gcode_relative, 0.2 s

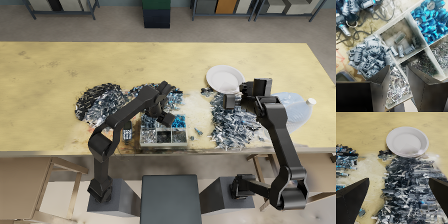R 349 -304 270, 73 1 -68, 1 -100 0, 86. L 334 68 123, 15 -7 -99, -54 -84 -2, 23. Camera -121 38 908, 53 -3 -85, -2 -100 2

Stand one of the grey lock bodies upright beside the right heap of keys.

T2 G91 G1 X-1.3 Y-5.4 Z-4.6 A-0.3 B0.9 C-0.6 S24.2
